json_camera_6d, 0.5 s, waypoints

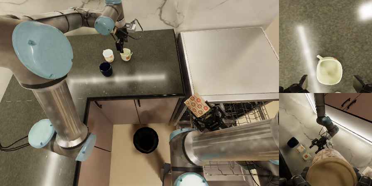R 283 65 700, -61 -76 22, 58 -62 -53, 80. L -97 -290 929, 7 44 90, -25 88 -41, 88. Camera 1662, -7 -44 -89
{"right": {"position": [0.283, 0.065, 0.700], "rotation": [-0.542, 0.194, -0.818, 0.582, -0.616, -0.532], "gripper": 0.080}, "left": {"position": [-0.097, -0.290, 0.929], "rotation": [0.967, 0.191, -0.170, -0.246, 0.878, -0.412], "gripper": 0.088}}

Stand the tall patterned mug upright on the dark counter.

{"right": {"position": [0.273, 0.031, 0.672], "rotation": [-0.350, 0.072, -0.934, 0.776, -0.536, -0.332], "gripper": 0.039}, "left": {"position": [-0.097, -0.290, 0.928], "rotation": [0.967, 0.191, -0.170, -0.246, 0.877, -0.412], "gripper": 0.087}}
